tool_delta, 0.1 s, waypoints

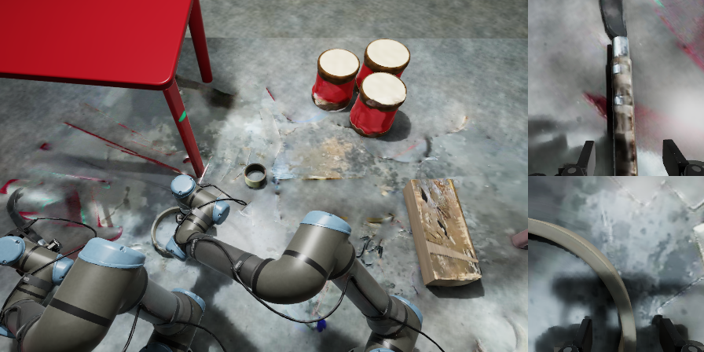R -266 1238 495, 0 100 0, 98 0 19, 59. L -758 1152 340, -25 94 23, 66 0 75, 60. Camera 1260, -1 87 50, 100 1 0

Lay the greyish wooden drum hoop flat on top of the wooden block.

R500500501500500500459 L504499482500499500501
